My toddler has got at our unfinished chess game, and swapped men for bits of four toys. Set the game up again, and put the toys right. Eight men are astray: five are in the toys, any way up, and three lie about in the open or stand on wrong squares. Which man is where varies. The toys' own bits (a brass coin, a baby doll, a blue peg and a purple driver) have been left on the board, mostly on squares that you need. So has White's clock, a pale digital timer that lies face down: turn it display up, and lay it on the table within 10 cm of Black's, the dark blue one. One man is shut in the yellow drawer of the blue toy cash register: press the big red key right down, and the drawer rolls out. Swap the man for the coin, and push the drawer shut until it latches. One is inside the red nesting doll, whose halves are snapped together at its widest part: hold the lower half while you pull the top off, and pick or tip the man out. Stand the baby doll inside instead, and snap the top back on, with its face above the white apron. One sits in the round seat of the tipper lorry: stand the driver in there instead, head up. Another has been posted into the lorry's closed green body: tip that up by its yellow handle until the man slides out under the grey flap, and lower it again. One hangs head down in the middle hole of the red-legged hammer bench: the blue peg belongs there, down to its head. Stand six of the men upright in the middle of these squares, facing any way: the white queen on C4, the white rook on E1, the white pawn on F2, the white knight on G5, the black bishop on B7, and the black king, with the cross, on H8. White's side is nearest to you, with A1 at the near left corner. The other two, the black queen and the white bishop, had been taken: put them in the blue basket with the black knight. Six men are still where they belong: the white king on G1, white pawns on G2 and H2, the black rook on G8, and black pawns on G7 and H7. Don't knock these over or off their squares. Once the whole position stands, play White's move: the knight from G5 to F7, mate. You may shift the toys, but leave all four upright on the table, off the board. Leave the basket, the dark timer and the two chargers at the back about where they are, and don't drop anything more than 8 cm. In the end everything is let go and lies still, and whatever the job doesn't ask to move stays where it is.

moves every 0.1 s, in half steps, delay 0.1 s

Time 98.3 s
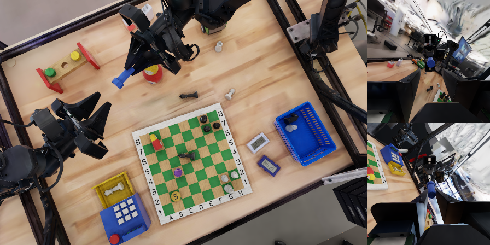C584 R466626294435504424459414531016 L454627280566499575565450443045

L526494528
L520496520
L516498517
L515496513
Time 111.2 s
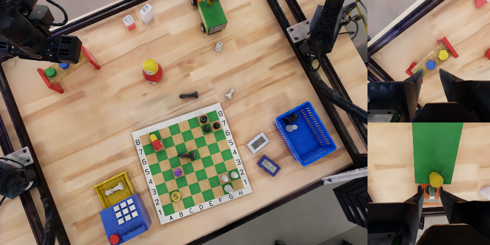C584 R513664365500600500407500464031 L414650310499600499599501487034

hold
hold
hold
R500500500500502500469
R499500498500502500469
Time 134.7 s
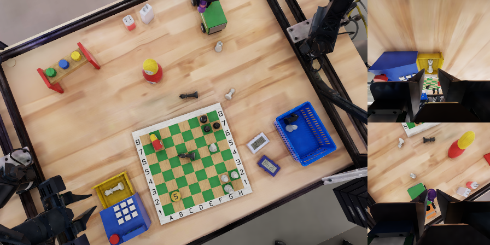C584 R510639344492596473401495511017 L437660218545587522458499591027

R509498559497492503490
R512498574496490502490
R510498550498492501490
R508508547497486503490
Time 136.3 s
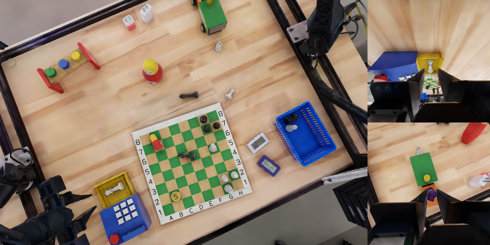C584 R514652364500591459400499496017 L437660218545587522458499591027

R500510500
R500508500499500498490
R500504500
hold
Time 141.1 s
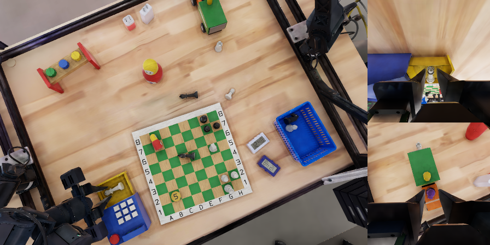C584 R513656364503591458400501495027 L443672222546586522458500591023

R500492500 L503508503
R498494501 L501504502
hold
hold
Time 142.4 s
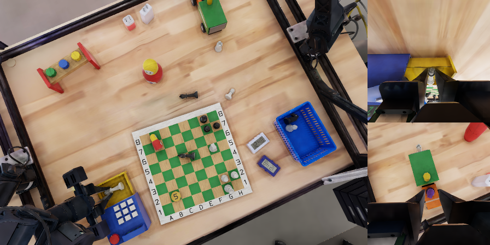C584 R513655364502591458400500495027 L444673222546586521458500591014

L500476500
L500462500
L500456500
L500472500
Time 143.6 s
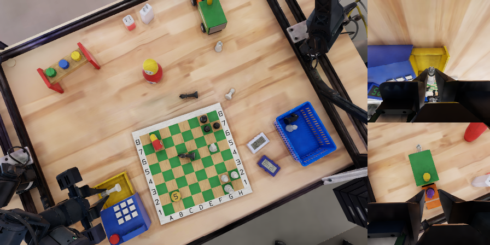C584 R513654364501591458400499495030 L444665222545587521457500590014

R504442494508506512500 L512470501488488508490
R515472471500514509500 L520480504487486510490
R529494447495524509500 L527484507483482512490
R523500450496522506500 L523488507485484511490
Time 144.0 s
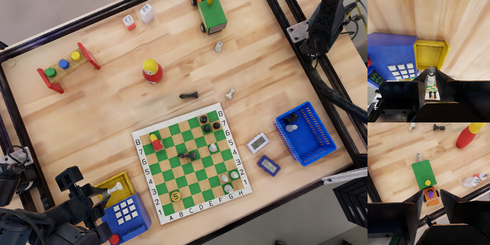C584 R517646358491591460400493506034 L448660223535592517446505584014

R522508453496522506500 L522490505484484509490
R530516445493522508500 L527492505483482510490
R528518446493522508500 L527494505483482510490
R524516447493520508500 L527494505483484510490
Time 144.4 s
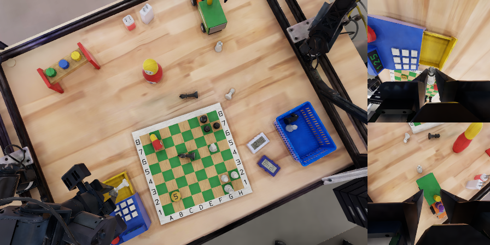C584 R521648348480590460403488521034 L452658224527596510436510576014

R531518442489522509500 L527494507483484510490
R531520442488522508500 L527494507483484510490
R529522443487520506500 L528496505482484508490
R528522441485518507500 L529496506482484508490
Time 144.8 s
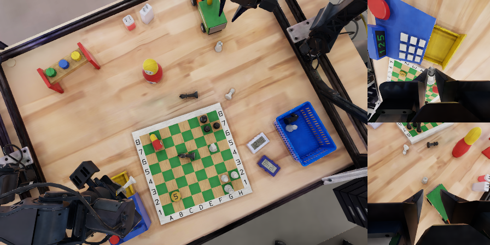C584 R527652337470586458408485536034 L457657225520598501427514567014

R532522439484518507500 L528494505482484508490
R532524439483516506500 L527494505480484509490
R532524439481514506500 L528496505480484509490
R530522440480512505500 L529496506480486509490
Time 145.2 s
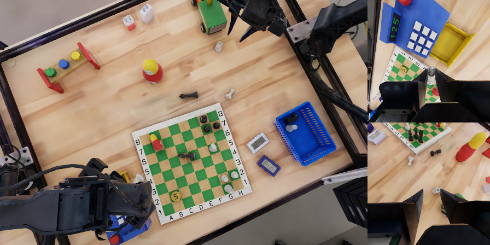C584 R534656324461579453413486548034 L463657227514598490419517556014

R527522439477510504500 L528496505480486509490
R527524437475508503500 L529496506479484507490
R524524441475506503500 L527498505481484506490
R514528439471504500500 L529498506475482509490
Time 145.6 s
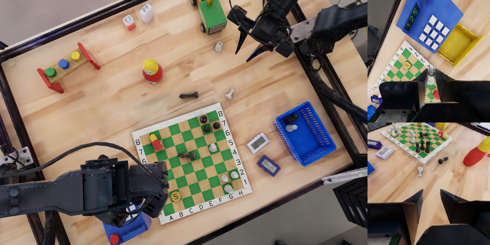C584 R539661312456570444417493555034 L469656228511597478412520544014

R506532436467504500500 L536494508472480511490
R503522459478502499500 L524496504481488506490
R501508487491502500500 L526496504481488506490
L531498506475484509490
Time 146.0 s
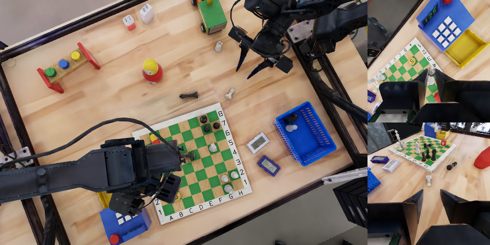C584 R540665304455561435418501558034 L474655228508593465407520531014

L539496509469478510490
L538496507467478510490
L538496507467480510490
L536498508467480510490
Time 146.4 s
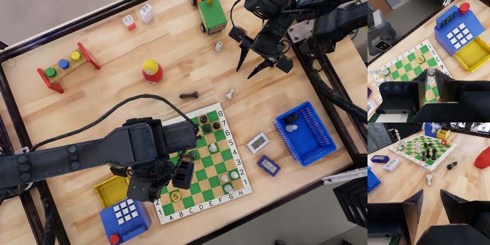C584 R539665304454561435418500558034 L482655230509584446402518512014

L534500507467480510490
L533500505466480511490
L531502506467482510490
L529506506467482509490
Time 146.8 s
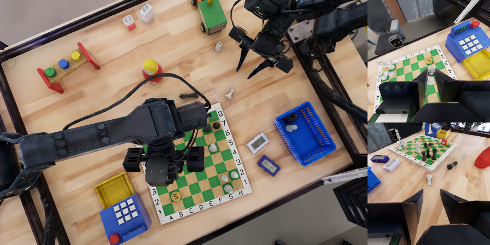C584 R540665304455561435418501558034 L489655231512570430401511495014

L523512503467480509490
L518516501466480511490
L509520500477488508490
L504522500488494503490
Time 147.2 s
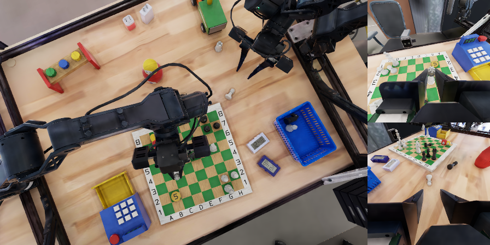C584 R540665304455561435418501558034 L492658232517555418402501480014

L502518499496498500490
L502516499496498500490
L500512500
L499512498496498502490
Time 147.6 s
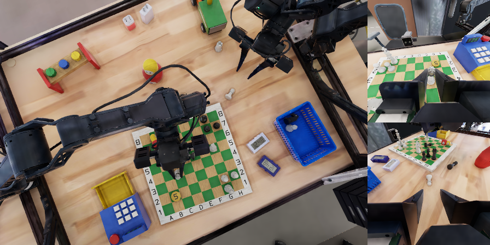C584 R540665304455561435418501558034 L492661232518553417402501479014

L499510498
L501510497496498502490
L502510499
L500506500
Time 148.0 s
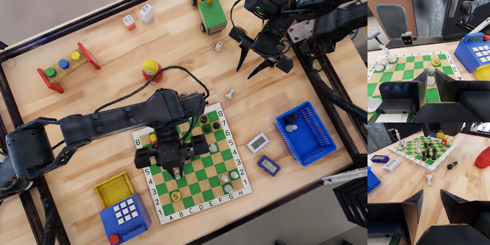C584 R540665304455561435418501558034 L493663232519552416403500478014

hold
hold
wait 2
R488516479 L500500500500500500514
R476532456 L500500500500500500511
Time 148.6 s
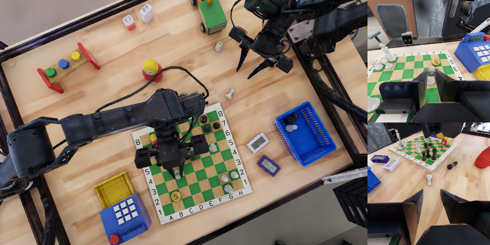C584 R539666303455561435418501557034 L492663232519552416403500478015

R478530457 L500500500500500500509
R474530461498502501500 L500472500
R472540458 L500444500
R480526470 L500456500
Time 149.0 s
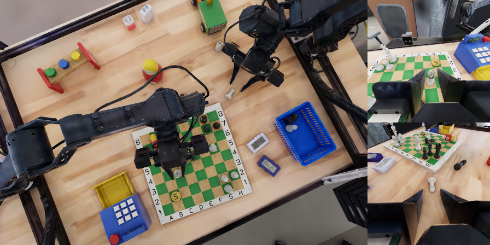C584 R534673294454561435419501558034 L493658232519552416403500478024

R493508490 L492456497504500505500
L485444496511498510500
L488446497510498508500
L467464491519494513500
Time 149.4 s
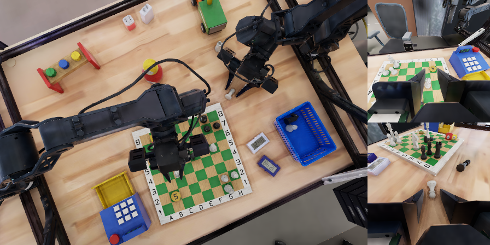C584 R533675293454561436419501559034 L491648231517556419403496477024

L445476485527492521500
L460486490519494513500
L457490489519492513500
L442490484526492514500
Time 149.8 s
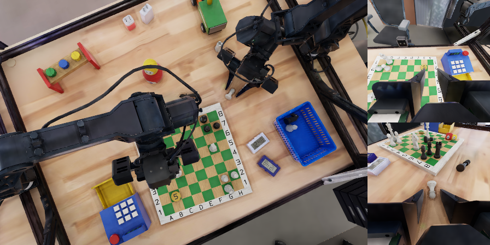C584 R533675293454561436419501559034 L482645229514569429404491472024

L432486480534488517500
L432490480533486516500
L430490481535484510500
L430490481536484508500
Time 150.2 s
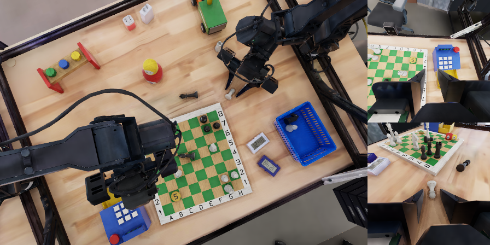C584 R533675293454561436419501559034 L468642225510586449408488462024

L457494489522490505500
L457496489521490502500
L445492485528486498500
L457494489522488499500
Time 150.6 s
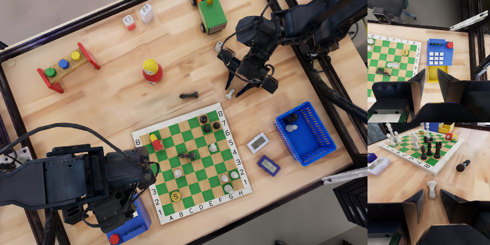C584 R533675293454561436419501559034 L457641221512594467412495453024

L463494491518490496500
L462494489519492494500
L461494487521492493500
L473498495514494496500
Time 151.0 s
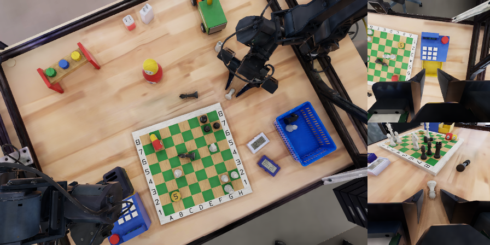C584 R533675293454561436419501559034 L450640219516597481415504447024

L478496495511496495500
L480496496510494493500
L482496495507494492500
L486496498508496494500
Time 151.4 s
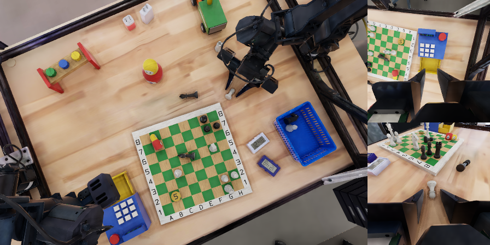C584 R533675293454561436419501559034 L446639218521597489417511445024

L488498497506498495500
L490498498505498496500
L491500500505496496500
L492498497505498496500
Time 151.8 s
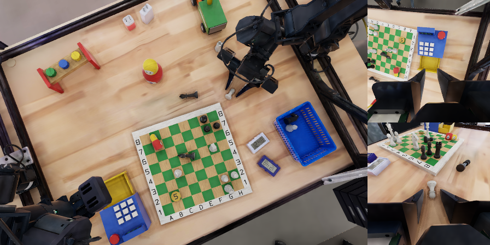C584 R533675293454561436419501559034 L443639218524597493418516445024

L490498498505498498500
L493498499
hold
hold
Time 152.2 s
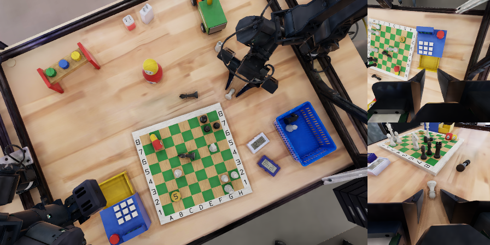C584 R533675293454561436419501559034 L442638217525597495419518444024

hold
hold
R500500500500500500466
R500500500500500500466
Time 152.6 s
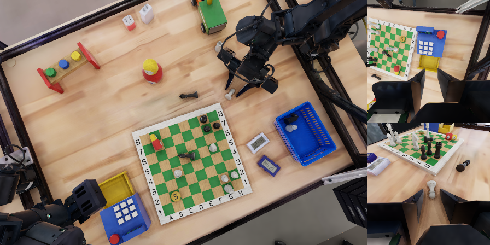C584 R533675293454561436419501559021 L442638217525597495419518444024

R500500500500500500479
R500500500500500500489
R500500500500500500489
R500500500500500500489
R500488500
R500474500
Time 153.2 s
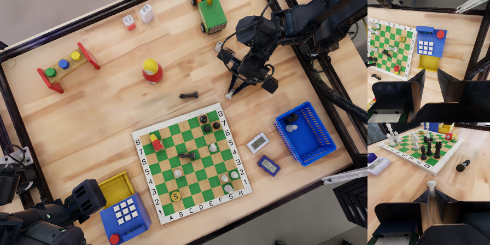C584 R533674293454561436419501559012 L442638218525597495419518444024

R500462500
R500458500
R500472500
R500490500
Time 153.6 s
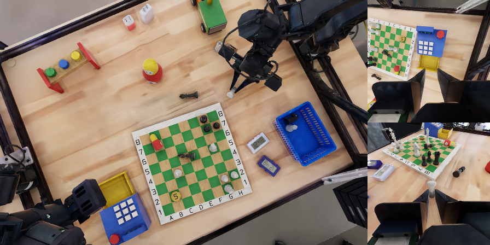C584 R533667293455561436419501559012 L442638218525597495419519444024

hold
hold
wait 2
R499482492507492506490
R497464484515484513490
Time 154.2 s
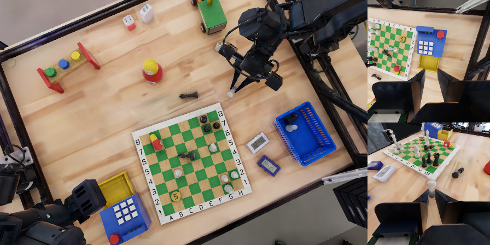C584 R533666293454561436418500557011 L442638218525597495419519444024

R492462473519476518490
R491474467520472520490
R491482460520470520490
R490488458520470520490
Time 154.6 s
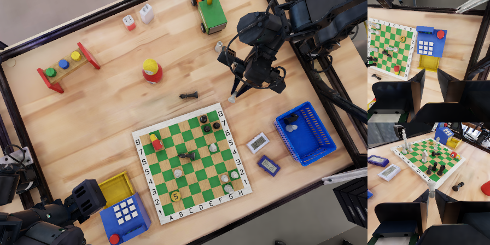C584 R531661286460565436410482539011 L442638218525597495419519444024

R490490458520470520490
R490490458519470522490
R490490458519470522490
R490490458519470522490
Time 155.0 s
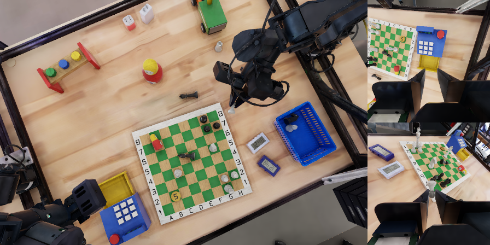C584 R530659278464568436407466515011 L442638218525597495419519444024

R489490457519472522490
R492492458519472522490
R490492458520472524490
R490494458518472525490
